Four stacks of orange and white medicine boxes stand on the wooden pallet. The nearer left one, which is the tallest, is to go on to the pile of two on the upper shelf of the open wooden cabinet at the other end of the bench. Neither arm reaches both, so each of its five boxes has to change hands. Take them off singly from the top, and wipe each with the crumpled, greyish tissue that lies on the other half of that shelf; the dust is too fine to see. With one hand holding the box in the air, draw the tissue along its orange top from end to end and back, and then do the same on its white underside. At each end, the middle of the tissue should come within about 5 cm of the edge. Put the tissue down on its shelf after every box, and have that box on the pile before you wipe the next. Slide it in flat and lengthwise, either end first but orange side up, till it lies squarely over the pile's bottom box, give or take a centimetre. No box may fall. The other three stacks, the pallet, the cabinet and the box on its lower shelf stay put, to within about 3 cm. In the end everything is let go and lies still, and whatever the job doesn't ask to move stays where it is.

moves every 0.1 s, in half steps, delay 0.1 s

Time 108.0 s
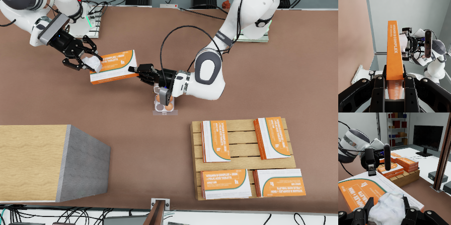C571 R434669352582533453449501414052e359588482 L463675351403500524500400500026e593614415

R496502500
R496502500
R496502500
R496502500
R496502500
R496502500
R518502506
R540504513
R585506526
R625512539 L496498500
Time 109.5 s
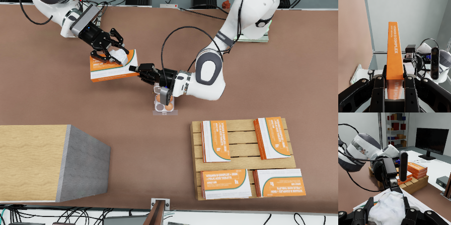C571 R461668360581532450447500415052e364587479 L463675351403499525501400500027e593614415

R538518511 L494500494
R500518502 L494500494
R474516499 L494498496
R434516490 L496500496
R399516481
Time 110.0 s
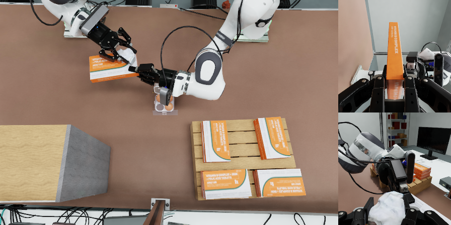C571 R466668360581532450448500415052e366587477 L463675351403499524501400501027e593614415

R365520475 L502502504
R335524472506502502490 L506502508
R313526467506508504490 L510502510502506500490
R317526477506506504490 L512500508502506500490
R352526494506504504490 L512500508502506500490
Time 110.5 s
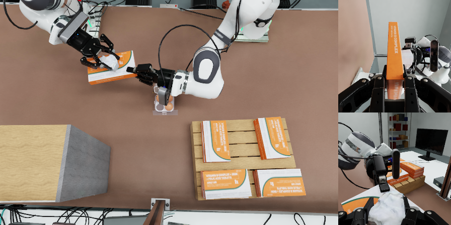C571 R444668351582531451449500414052e363587478 L461675350402500522500400501027e593614415

R382522505506502504490 L512500506502506500490
R420496512506500506490 L512502504
R444470515506500506490 L510502500
R456412513504500506490 L508502498
R458360505 L504506496
